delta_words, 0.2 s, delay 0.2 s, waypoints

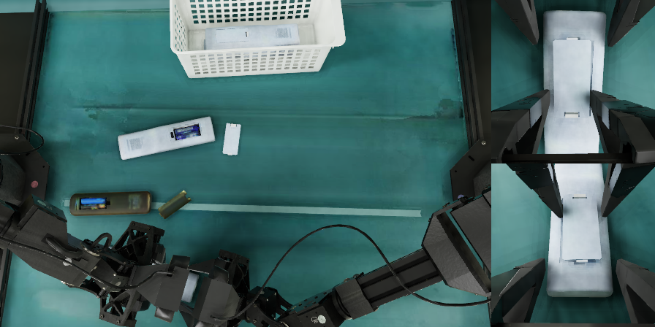R -104 790 -3, -82 52 26, 30 0 95, 49. L -152 775 12, 30 95 -7, -26 1 -97, 27. Camera 809, 0 96 26, 100 0 0

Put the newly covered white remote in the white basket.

R right 0 tipaway 0 close 16 L left 4 down 9 tipaway 1 tipleft 2 close 6
